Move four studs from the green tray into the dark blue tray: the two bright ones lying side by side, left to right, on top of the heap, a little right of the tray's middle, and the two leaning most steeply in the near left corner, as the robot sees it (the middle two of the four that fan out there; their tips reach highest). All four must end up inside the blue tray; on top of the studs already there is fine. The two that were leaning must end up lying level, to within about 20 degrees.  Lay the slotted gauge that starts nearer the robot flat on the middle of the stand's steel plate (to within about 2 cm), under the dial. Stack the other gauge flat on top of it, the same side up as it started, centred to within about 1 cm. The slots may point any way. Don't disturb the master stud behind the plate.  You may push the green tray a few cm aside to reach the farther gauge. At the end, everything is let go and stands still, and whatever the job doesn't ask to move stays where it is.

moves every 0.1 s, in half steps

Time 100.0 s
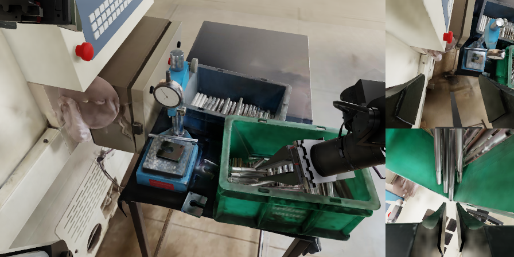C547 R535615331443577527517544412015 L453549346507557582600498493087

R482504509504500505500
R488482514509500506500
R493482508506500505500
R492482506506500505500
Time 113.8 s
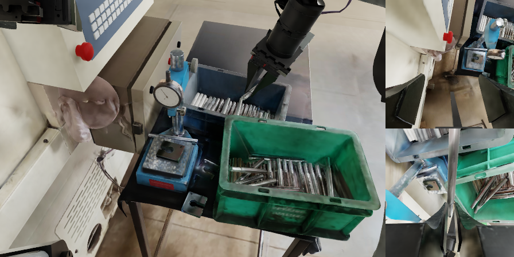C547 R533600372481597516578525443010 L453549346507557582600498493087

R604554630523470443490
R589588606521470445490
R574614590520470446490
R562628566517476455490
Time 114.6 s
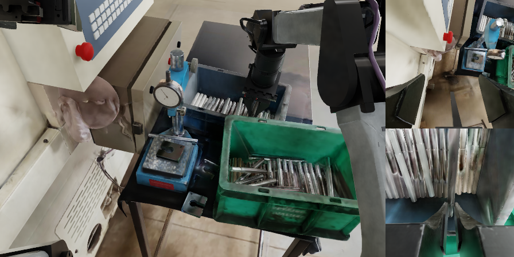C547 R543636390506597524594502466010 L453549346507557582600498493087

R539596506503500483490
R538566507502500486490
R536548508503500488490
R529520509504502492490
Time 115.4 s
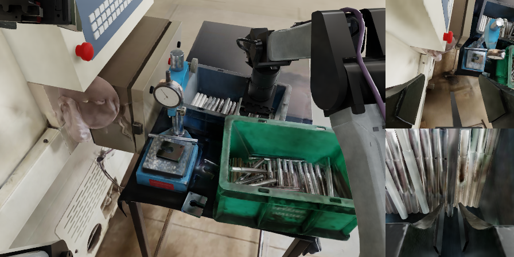C547 R543644390507597525594501467021 L453549346507557582600498493087

R527506503
R527506503501504494500
R527506503
R526506501
R526506501
R526506501
R526506501
R526506501
R523506501
R518504501
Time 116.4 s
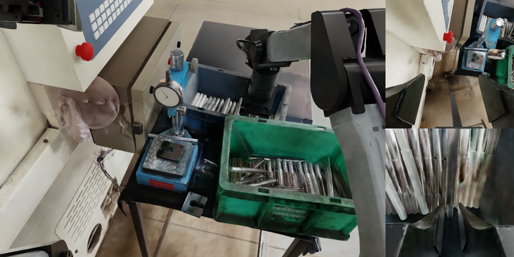C547 R543645390507597525594501467021 L453549346507557582600498493087

R517500503
R517500503
R518500501
R517500503
R517500503
R517500503
R517500503
R517500503
R517500503
R514500502
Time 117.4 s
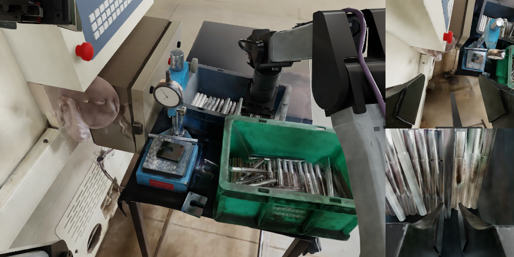C547 R545645390508597525594501466021 L453549346507557582600498493087

R508500501
hold
hold
hold
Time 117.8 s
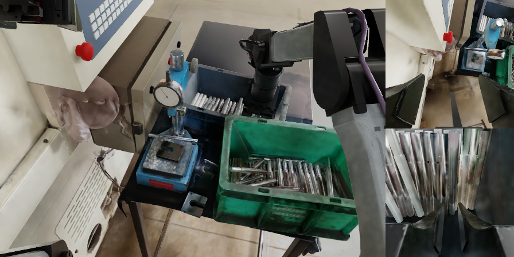C547 R546645390509596525594500466021 L453549346507557582600498493087

hold
hold
hold
hold
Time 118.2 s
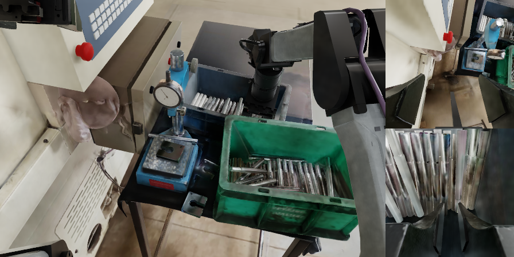C547 R546645390509596525594500466021 L453549346507557582600498493087

R497460482496502501500
R495420466491504502500
R493376450490508503500
R489338441490512503500
R479316438494522512500
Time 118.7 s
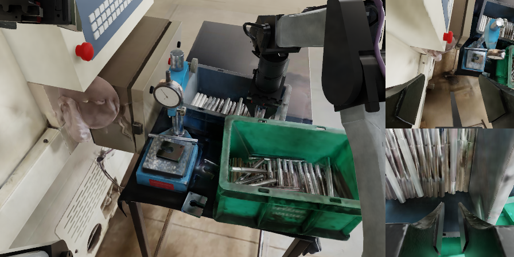C547 R546635387510597522594498465021 L453549346507557582600498493087

R469320431491530519500
R461348410485534524500
R452374391477538527500
R444394377478540531494
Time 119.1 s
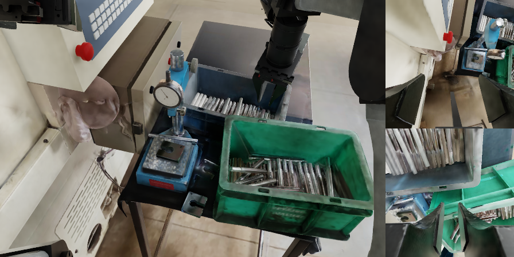C547 R544611378507598519587504450021 L453549346507557582600498493087

R437408365477540532494
R432434358481540534500
R428450366485540536500
R424470367487538537500
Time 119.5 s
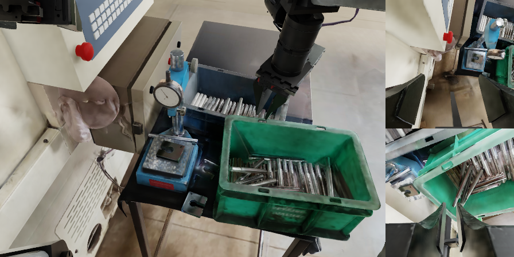C547 R538604357498600509576507435016 L453549346507557582600498493087

R420476382493536538500
R432508401492534536500
R445534416491532534500
R467570442483530525500
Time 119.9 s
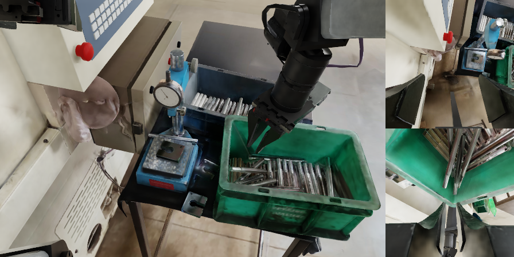C547 R532609339489599502565509425016 L453549346507557582600498493087

R481592461477526517500
R476568481484518515500
R470552483487508512500
R476514491496504511500
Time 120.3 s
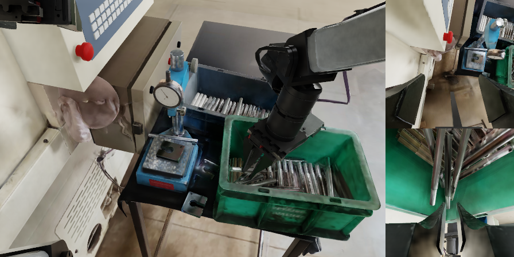C547 R531621335487599496561505421016 L453549346507557582600498493087

R481488501502502509500
R484484499502504509500
R484486495499504508500
R484486495499504508500
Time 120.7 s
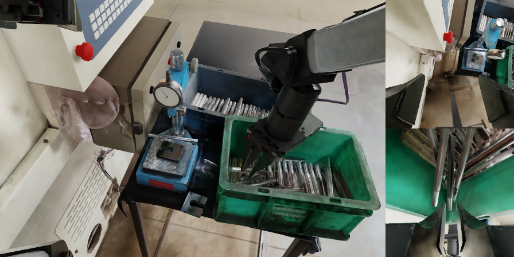C547 R531621336486599497561506421016 L453549346507557582600498493087

R485486494499504508500
R485486494499504508500
R484486492498504507500
R484486492498504507500
R486484491498504507500
R486486491498504507500
R486486491498504507500
R486484491498504507500
R486484491498504507500
R486484491498504507500
R479504488492498503500
R471522484487494502500
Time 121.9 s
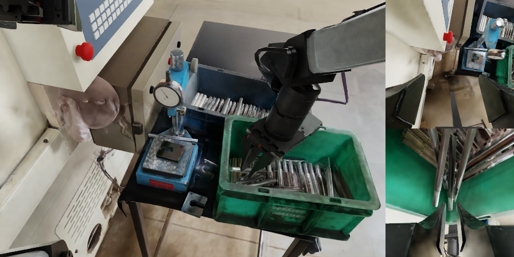C547 R530621336486599497561506421016 L453549346507557582600498493087

R467528482486492501500
R467528482484492499500
R473516490488496501500
R476510495491498502500
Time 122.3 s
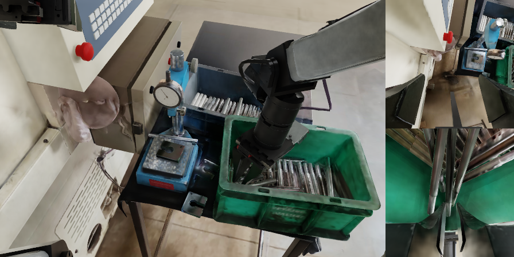C547 R527626333488599490565500424016 L453549346507557582600498493087

R482512496491500502500
R484514495491500502500
R484512495491500502500
R486512495491500502500
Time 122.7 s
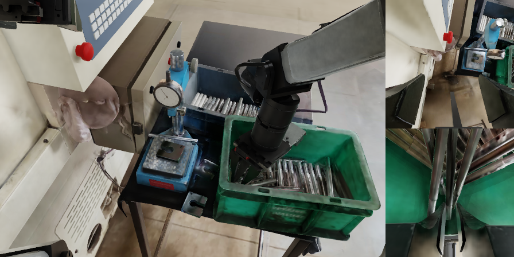C547 R526628333489599488566498425016 L453549346507557582600498493087

R493506498494500499500
R497500500499498498500
hold
R496500498
R496500498
R496500498
R496500498
R496500498
R496500498
R496500498
R496500498
R496500498
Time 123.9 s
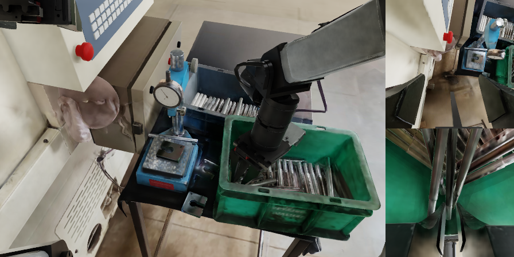C547 R526628333489599488566498425016 L453549346507557582600498493087

R496500498
R496500498
hold
hold
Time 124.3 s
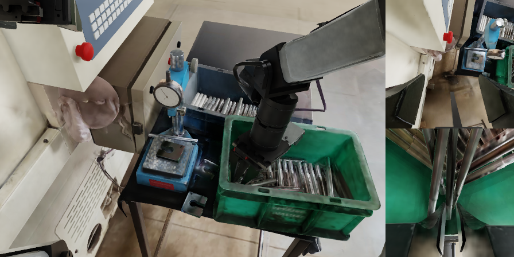C547 R526628333490599488566498425016 L453549346507557582600498493087

hold
R500500500500500500484
R503502500500500500484
R503502500500502500488
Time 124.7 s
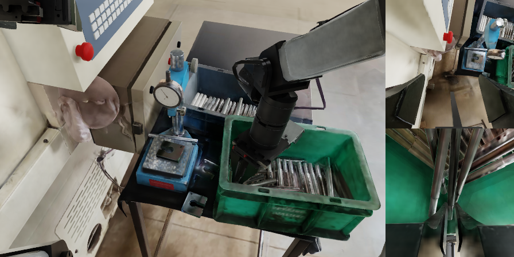C547 R526627333491599488567498426011 L453549346507557582600498493087

R503504498499502498490
R503504498499502498490
R503504498500502500490
R503504498
R503504498
R503504498
R503504498
R503504498
R503504498
R503504498
R503504498
R503504498
R503504498
R503504498
R506470488493502498490
R509438478489502496490
R509414476486502495490
R511390472486502495490
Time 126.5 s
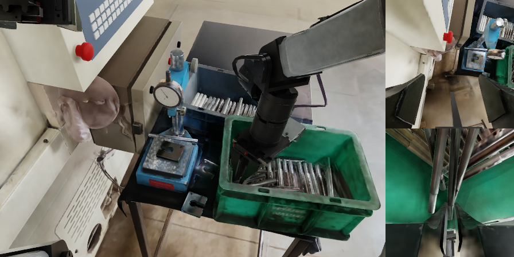C547 R526625333491599487567496426011 L453549346507557582600498493087

R516362495502486489490
R521344522517470483490
R524362569525462479490
R532390601528460477490
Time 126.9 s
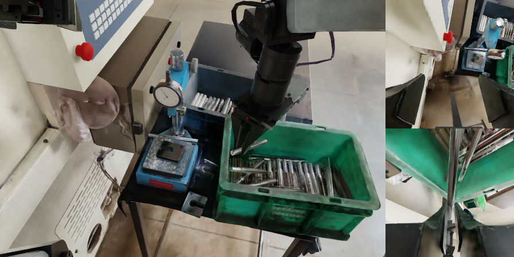C547 R526608339495600494572500431011 L453549346507557582600498493087

R546438625529464476490
R555486638529466476490
R565514641528470474490
R567516654534472475490
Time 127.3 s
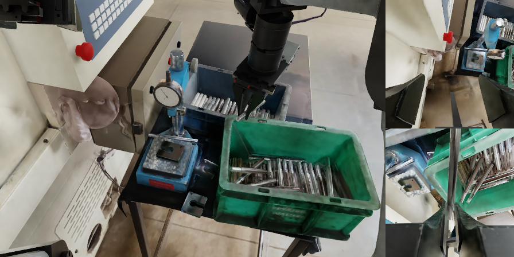C547 R530605362503599510583503444011 L453549346507557582600498493087

R554518667542472476490
R545524671545470477490
R534538664546470478490
R526548663546472478490
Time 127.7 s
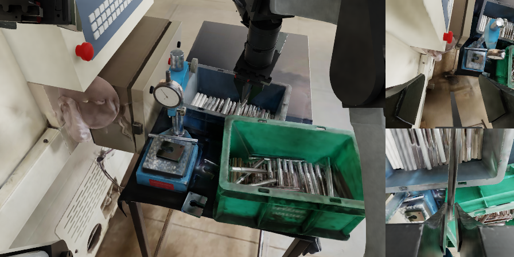C547 R534616383508596525590504457011 L453549346507557582600498493087

R531574629539476481490
R536592605533480483490
R543602565522486489490
R550610538512492496490
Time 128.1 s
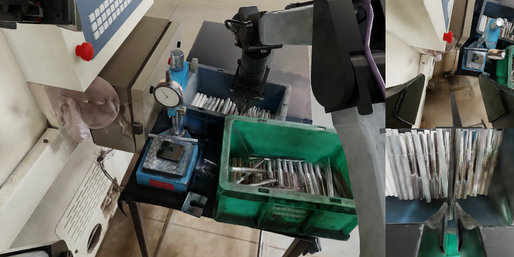C547 R537634392509594533594503466011 L453549346507557582600498493087

R551596519506496498490
R546576515506498498490
R527546520507498500490
R516534518507496500490
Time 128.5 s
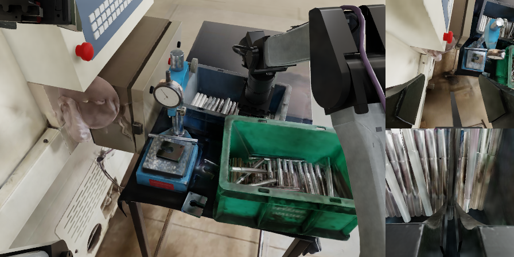C547 R542645391510594531594502465011 L453549346507557582600498493087

R512514516508496497490
R511496514508496494490
R512496516508498494514
R512496516508498494512
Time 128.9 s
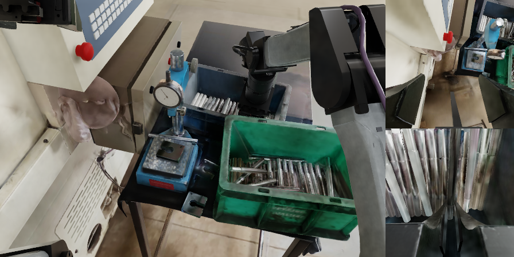C547 R542645391510594532594502466017 L453549346507557582600498493087

R512496516508498494510
R512496513506498495500
R512496513506500495500
R512496513506500495500
R512496513506500495500
R512496513506500495500
R512496513506500495500
R512496513505498496500
R510496513506498495500
R510496513506498495500
R510496513505498496500
R510496513505500496500
R510496513505498496500
R510496513505498496500
R510496513505498496500
R510496513505498496500
R510496513506498495500
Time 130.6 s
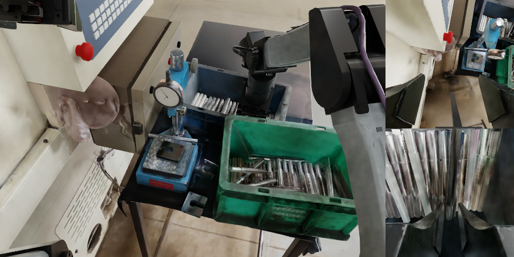C547 R542645391510594533594502467022 L453549346507557582600498493087

R511466492499500496500
R516438468491500494500
R504396475498502497500
R489352486507504500500
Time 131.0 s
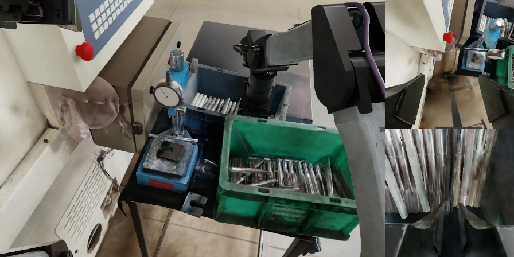C547 R543644390511594531594500467022 L453549346507557582600498493087

R494320492526508495508
R508312487537510490508
R509326456542514486505
R508342447546516485500
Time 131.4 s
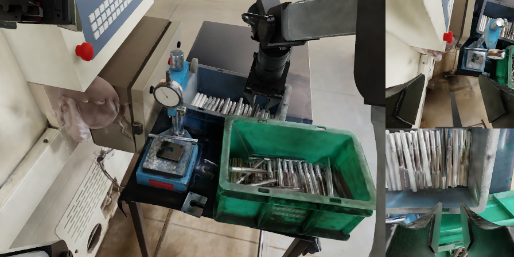C547 R544619383516589544594500465029 L453549346507557582600498493087

R493360433549518486500
R476368431553520488500
R448394426554520490500
R430418425554520492500
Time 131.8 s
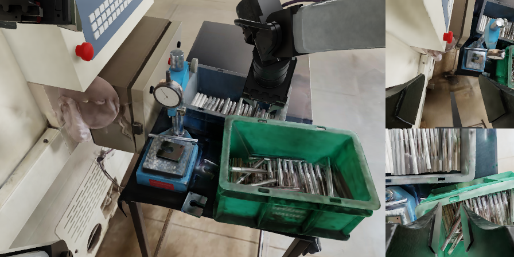C547 R538606368524577559593499463029 L453549346507557582600498493087

R418444426551520492500
R418460426548520494500
R427480422542520486500
R437496418540520480500
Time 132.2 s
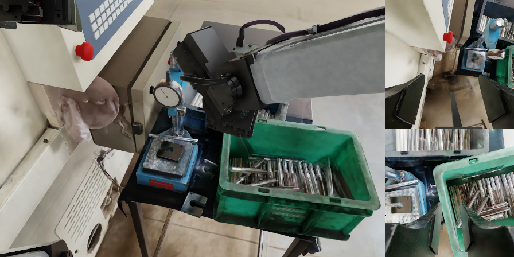C547 R521606352529564571593498463029 L453549346507557582600498493087

R420482435549518489500
R405480446554514492500
R417516455555510494512
R424544464559506496512
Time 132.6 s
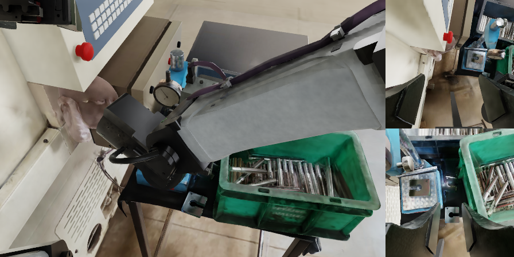C547 R504611341531547583594500465037 L453549346507557582600498493087

R460574480554508495521
R486590491552508496514
R508596494543508498518
R508596494537506500510
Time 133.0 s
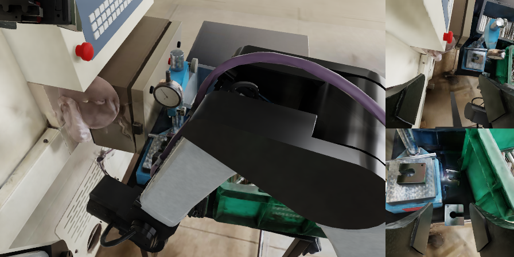C547 R503632337535530589593497465061 L453549346507557582600498493087

R509576486529502506506
R513558480522500506500
R511528484518500507500
R508514491514500505500
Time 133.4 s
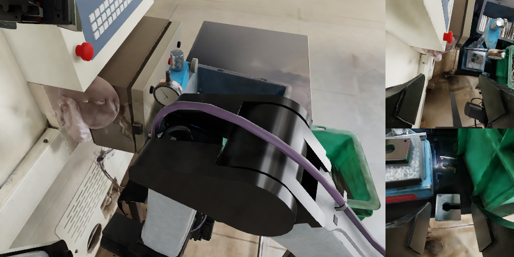C547 R505644334534525591594500465063 L453549346507557582600498493087

R494494499509500508500
R482482503504500512500
R481480504503500510500
R485480504503500508500
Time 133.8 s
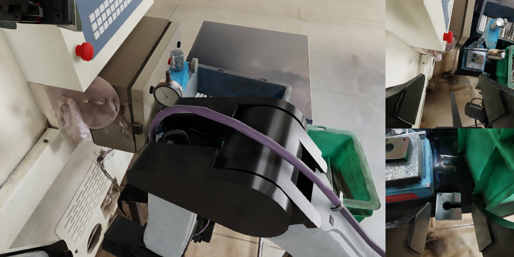C547 R505645333533525591594503465063 L453549346507557582600498493087

R485480504503500508500
R487480502502500506500
R487480502
R488480501
R488480501
R488480501
R488480501
R488480501
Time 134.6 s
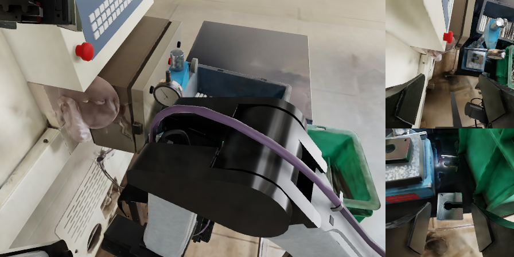C547 R505645334533525591594505465063 L453549346507557582600498493087

R488480501
R491484502
R494492499
R497496500
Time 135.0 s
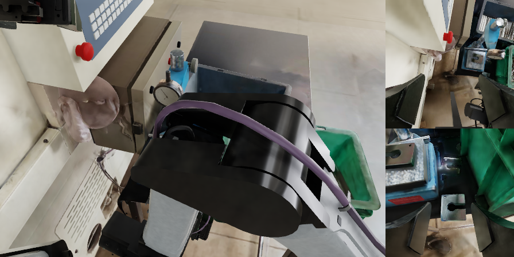C547 R504643334532525591593507465063 L453549346507557582600498493087

R497496500
R497496500
R497496500
R497496500
R497496500
R497496500
R496496498
R494498499
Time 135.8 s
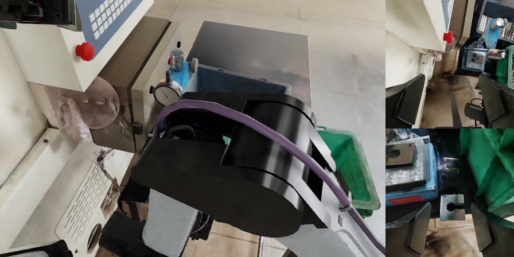C547 R504642334533525591593506465063 L453549346507557582600498493087

R496498501
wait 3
R506524498497500492500
R512548496494500485500
R519558499493502483500
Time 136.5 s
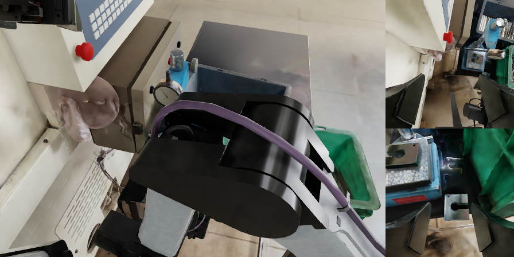C547 R502642334532525591593507465063 L453549346507557582600498493087

R532566499493502480500
R535558497493504480500
R529550499494502485500
R522544499495502486500
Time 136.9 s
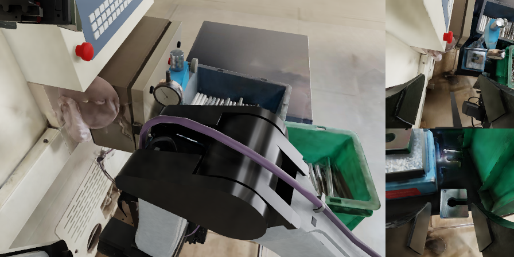C547 R503649334534525591594501465063 L453549346507557582600498493087

R526542498495502486500
R514524499498502494500
R510506500500502497500
R510504500
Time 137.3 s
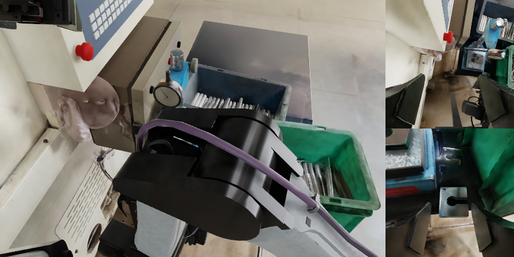C547 R503650334534525591594500465063 L453549346507557582600498493087

R510506500
R510506500
R511506502
R511506502
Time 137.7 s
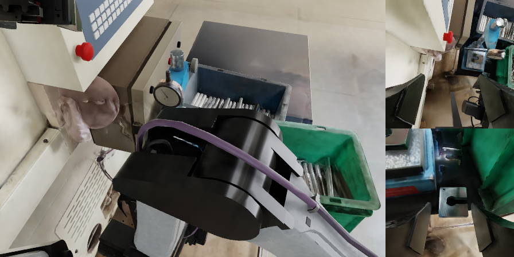C547 R503650334534525591594500465063 L453549346507557582600498493087

R511506502
R511506502
R511506502
R511506502
R510506500
R510506500
R511506502
R511506502
R511506502
R507514502
R505522504
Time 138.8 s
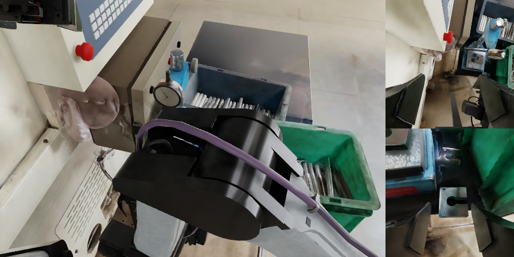C547 R503650334534525590594500465063 L453549346507557582600498493087

R507524502
R516528501500502493500
R520516497500502493500
R522504496501502492500
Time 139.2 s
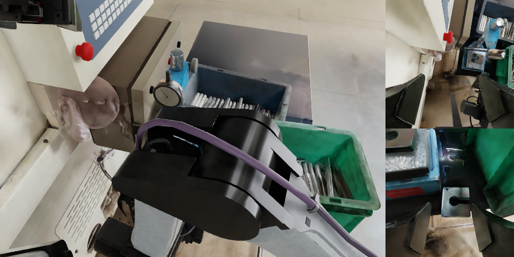C547 R501649335534525591594502465063 L453549346507557582600498493087

R522504496501502492460
R522506496501502492460
R519506499501502494460
R517504500502502496460
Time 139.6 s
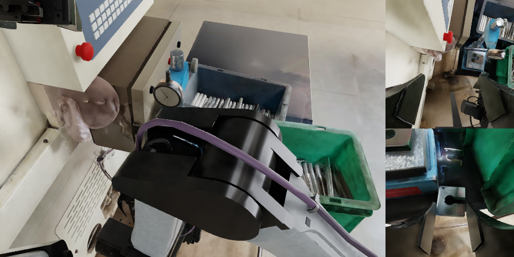C547 R502649334534525590594500465047 L453549346507557582600498493087

R517504500502502496460
R517506500502502496460
R521482492500500490490
R527458483498498484490
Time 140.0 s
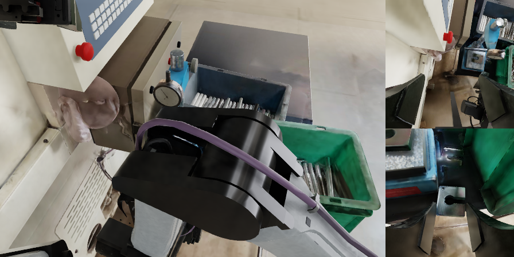C547 R502649334534526590594500465047 L453549346507557582600498493087

R518422484498492484490
R506392488502488486490
R487378512504486499490
R473378535508486511490
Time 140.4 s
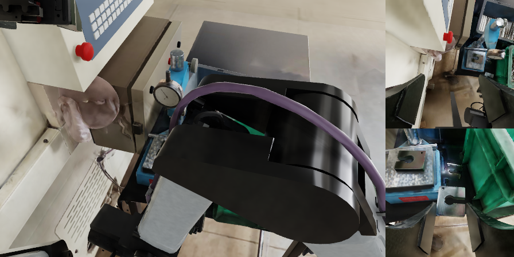C547 R502634333530526592595498469047 L453549346507557582600498493087

R465428561506488508490
R456474582505488504490
R457508597503490498490
R452520600503490498490
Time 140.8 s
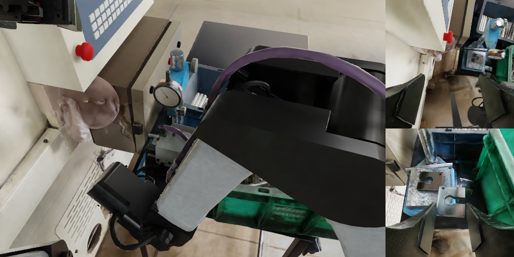C547 R497625342524526593597502475047 L453549346507557582600498493087

R449518595506492501490
R448510588509492506490
R461506569509494508490
R471506551508496507490
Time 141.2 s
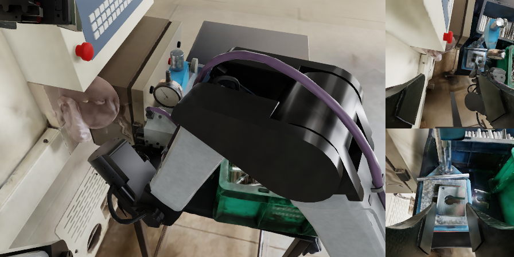C547 R490627354521526594598501478047 L453549346507557582600498493087

R489500528505500504490
R500496513506502501490
R505498506
R505500506
